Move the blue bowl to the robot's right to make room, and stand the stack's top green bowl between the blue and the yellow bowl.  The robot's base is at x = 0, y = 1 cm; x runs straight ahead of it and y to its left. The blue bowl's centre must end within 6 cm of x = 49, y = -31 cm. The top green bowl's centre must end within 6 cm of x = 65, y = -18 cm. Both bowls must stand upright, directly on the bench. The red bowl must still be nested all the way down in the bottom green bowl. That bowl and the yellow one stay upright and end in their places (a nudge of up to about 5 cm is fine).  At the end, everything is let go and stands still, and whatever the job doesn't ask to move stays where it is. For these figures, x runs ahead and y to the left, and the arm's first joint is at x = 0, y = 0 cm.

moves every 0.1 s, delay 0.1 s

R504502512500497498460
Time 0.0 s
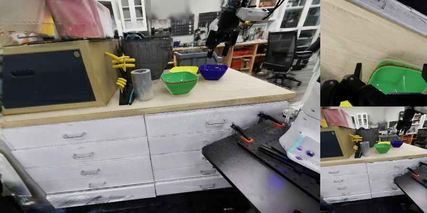C528 R563525401488597520412498453088e642439293

R508504524501494496460
R513506538501490494460
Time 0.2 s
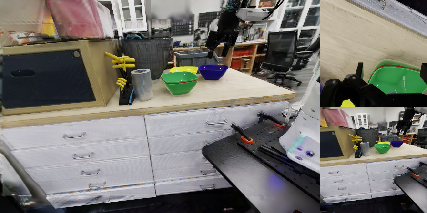C528 R564526402488597520412499452075e642438294

R515506549502488492466
R515506553501487492475
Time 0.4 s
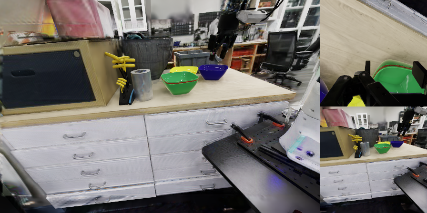C528 R566527407490597520415503447055e640436298

R514506556501487491485
R513506557501487491495
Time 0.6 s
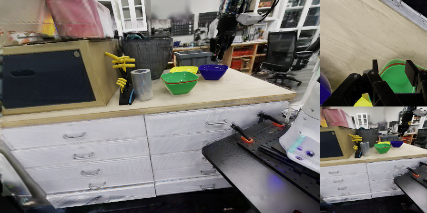C528 R569528413493598520419506442039e637434303

R513506556502487491500
R513507557502486491500
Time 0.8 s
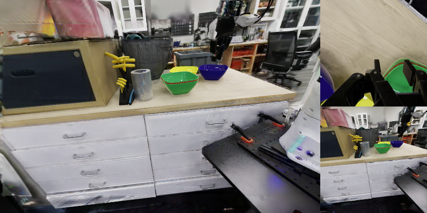C528 R571529420496598520423510437040e633431309

R514507557502486491500
R514506556502486491500
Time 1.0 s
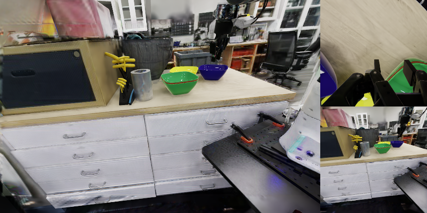C528 R573531427499598521427513432040e630430315

R514506557502486491500
R515506557502486491500
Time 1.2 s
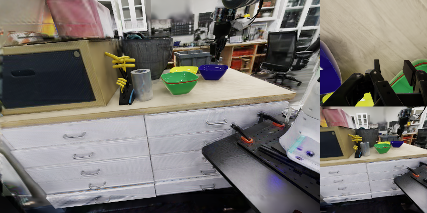C528 R575532433501598521433517428040e628429320

R515506557502486492500
R515506557502486492500
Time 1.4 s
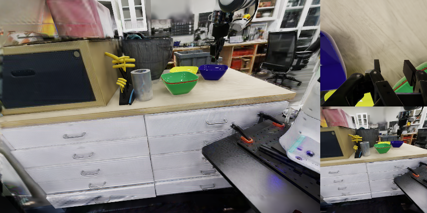C528 R578533440504597522438520424040e625428326

R515506558502486491500
R515506557502487491500
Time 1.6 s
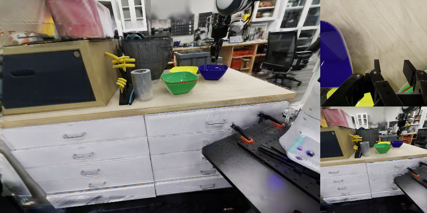C528 R580534447506597523444522420040e623428332

R514508555502488492500
R513510550502489493500
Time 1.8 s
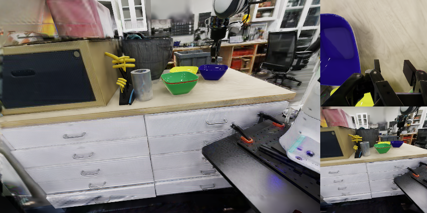C528 R582536454509597524450525417040e621428337

R511510544502490494500
R510508538502491495500
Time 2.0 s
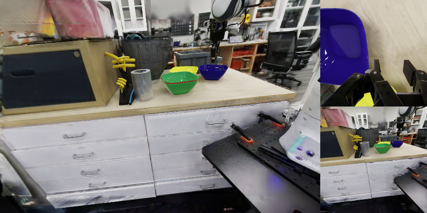C528 R584538459510596524454526415040e619429342

R508505533502493496500
R506501524502495497500
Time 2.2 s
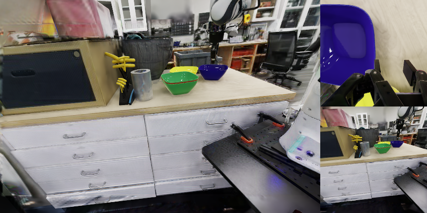C528 R585540463511596525458527414040e618429346

R505502519502496498500
R504503516502497498500
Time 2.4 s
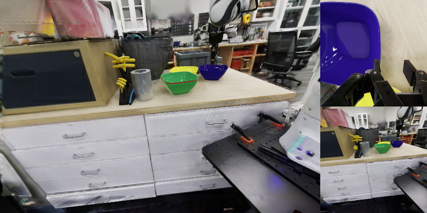C528 R585541465512596525459527413040e618430348

R504504514502498498500
R504505514502498499500
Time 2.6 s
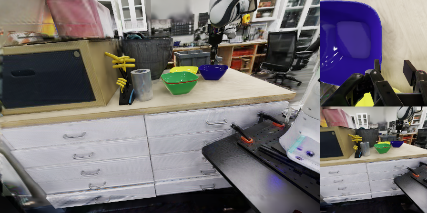C528 R585542465512596525460528413040e617430349

R504505514502498499500
R505506514503499499500
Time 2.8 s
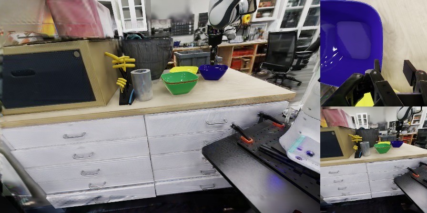C528 R585543466512596525460528413040e617430350

R505504513502499499500
R504501511
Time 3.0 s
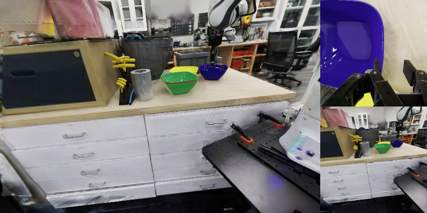C528 R586544466512596525460528413040e617431351

R503498510
R503496510
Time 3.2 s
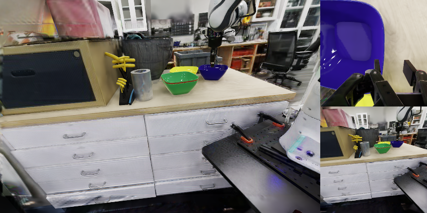C528 R586545466512596525460528413040e616431351

R503496510
R503496510
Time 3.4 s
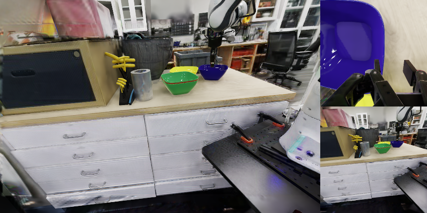C528 R586545467512596525460528413040e616431351

R503497508
R502499506
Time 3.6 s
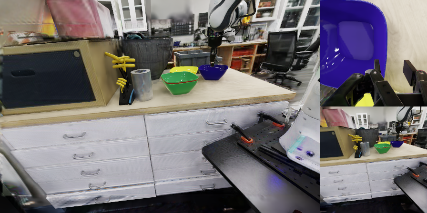C528 R586544468513596526460529413040e616431351

R501500503
hold
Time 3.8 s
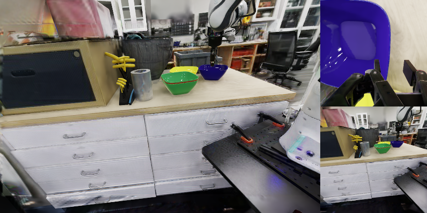C528 R587544469513596527461529413040e616431352

hold
hold
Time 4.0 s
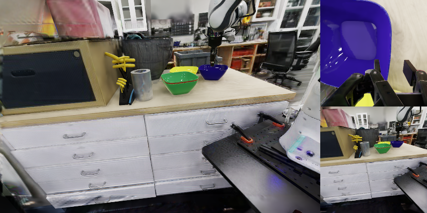C528 R587544469513596527461529413040e616431352

hold
R501514501
R502528503
R502527502
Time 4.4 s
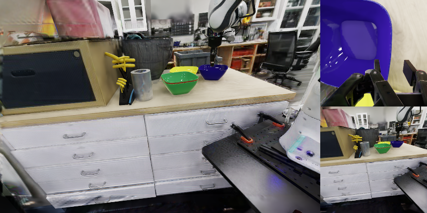C528 R587546470513595527461530413040e616432354

R503532502
R503530503
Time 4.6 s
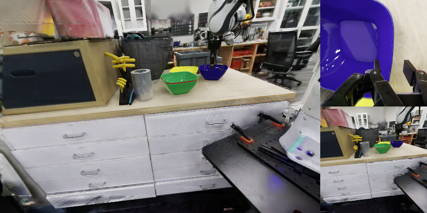C528 R587551471513596527462530412040e615433356

R503525502
R503517501501502501492
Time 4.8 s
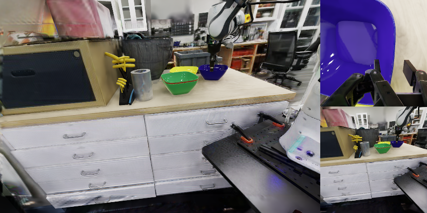C528 R588555472513596527463529412040e614434359

R502510499501502501492
R501504498501502500463
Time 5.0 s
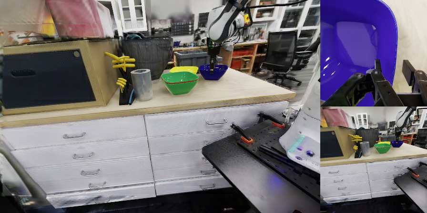C528 R588557472512596527463529412032e614434361

R500501496500502500468
R500500496500503500472
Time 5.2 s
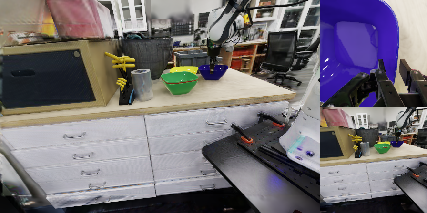C528 R588558472513595527463530412018e614434361

R499500496500503501482
R499500496500503501491
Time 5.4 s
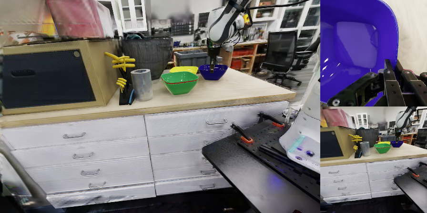C528 R588558473513595527463530412003e614434361

R500500496
R500500495
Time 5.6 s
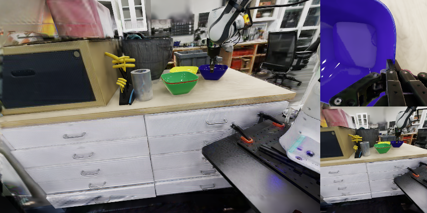C528 R588557473513595527462530413003e614434361

R500501495
R500501495
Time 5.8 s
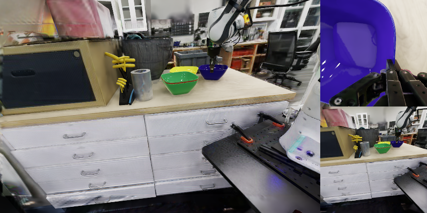C528 R588557473512595527461530413003e614434361

R500501495
R500501495
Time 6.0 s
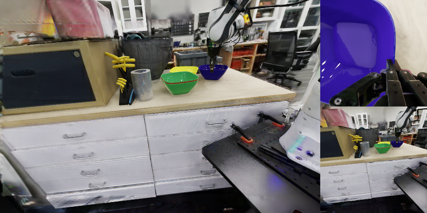C528 R588557473512595527460530413003e614434361

R500501495
R500494495
R500487496
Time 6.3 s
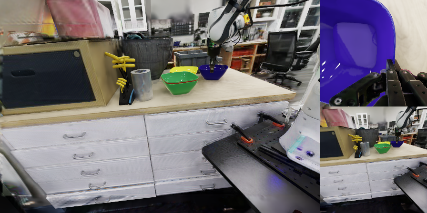C528 R588557472512595527460530413003e614434360

R500479497
R499472499
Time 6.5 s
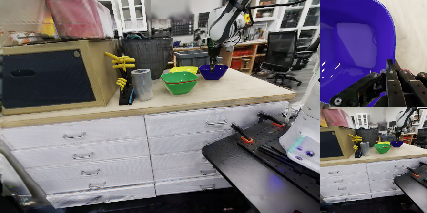C528 R588557471513596527461530413003e614434359

R499474501
R498479503
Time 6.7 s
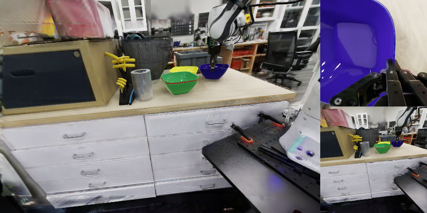C528 R588554471513595527460530413003e615433358

R498486503
R498491503
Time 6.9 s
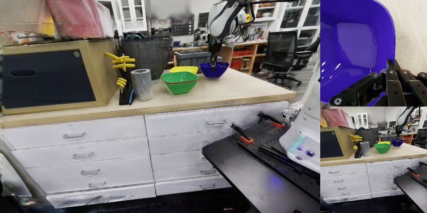C528 R589552471513595527460530413003e615433357

R498492503
R498492504
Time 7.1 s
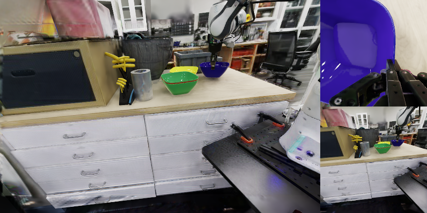C528 R589552470513595527460530413003e615433357

R498492504
R498493504
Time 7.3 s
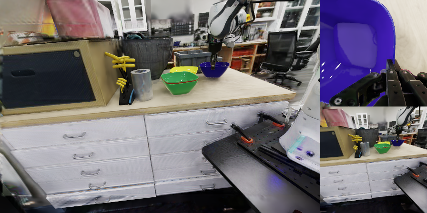C528 R588551470513596527460530413003e615432356

R499495504
R499498503
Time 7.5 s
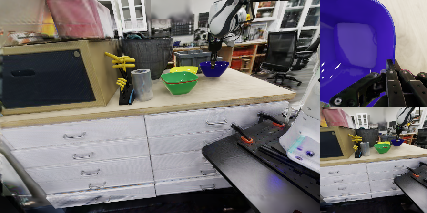C528 R588550471512596527460529413003e615432356

R499500502
R500501501
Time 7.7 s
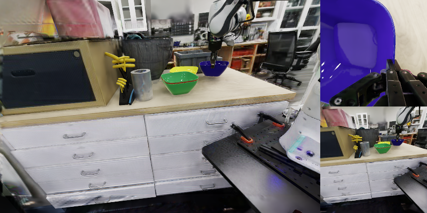C528 R588550471512596527461529413003e615432356

R500502501
R500502501
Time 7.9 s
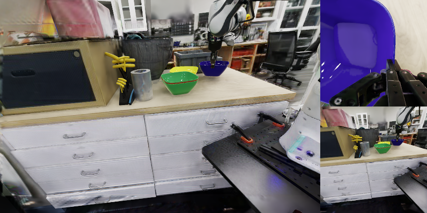C528 R588550471512596527461529413003e615432356

R500502501
R500502501
R500502501
R500502501
R500502501
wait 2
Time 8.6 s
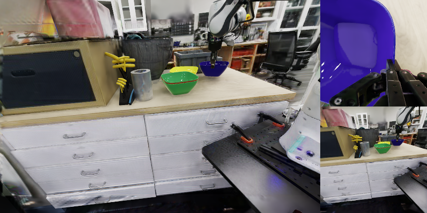C528 R588550471513596526461529413003e615432356

hold
hold
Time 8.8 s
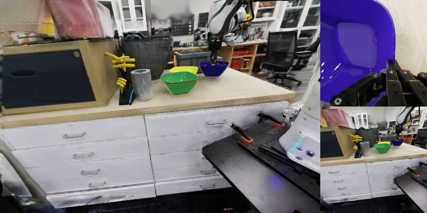C528 R588550471513596526461529413003e615432356

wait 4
R513500494
R526500487501499500498
R538500480
R546499473
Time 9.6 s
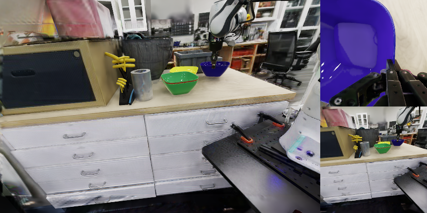C528 R592551471513596526461529413003e616432356

R548496469
R536494472
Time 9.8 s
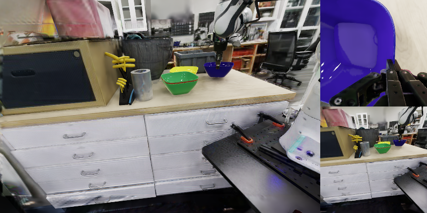C528 R600552468513596525461529413003e618431353

R534494471502498500498
R534495470503497500498
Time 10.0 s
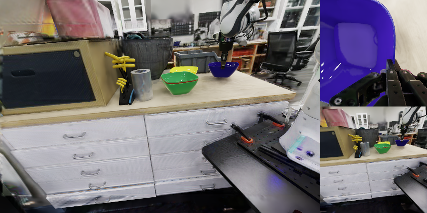C528 R605551465513596525460529413003e620430350

R540496469503497500498
R533496473503497500498
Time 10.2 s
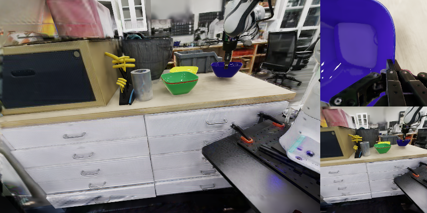C528 R610551462513596525461529413003e622430347

R535496472503497500498
R536495472503497500498
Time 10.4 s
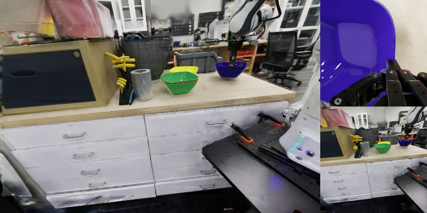C528 R615551460513596526461529412003e623429344

R541496470503497499498
R533496474503497499498
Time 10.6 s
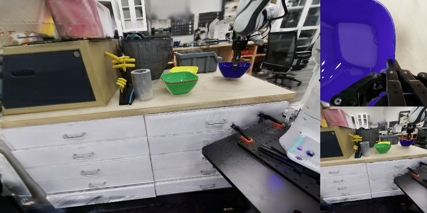C528 R621551457513596526461529412003e625429341

R533496473503497499498
R533497472503497500498
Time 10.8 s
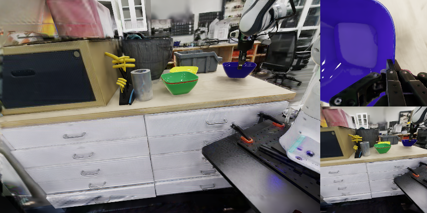C528 R626551454513596526462529412003e627428338

R535497472503497500498
R531497475503497500498
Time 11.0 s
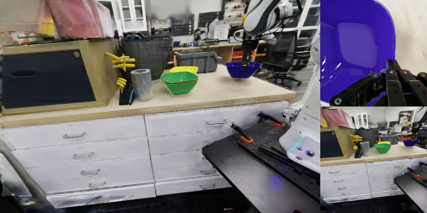C528 R631551451513596526462529412003e628428335

R525502478503497500498
R517506481503498499498
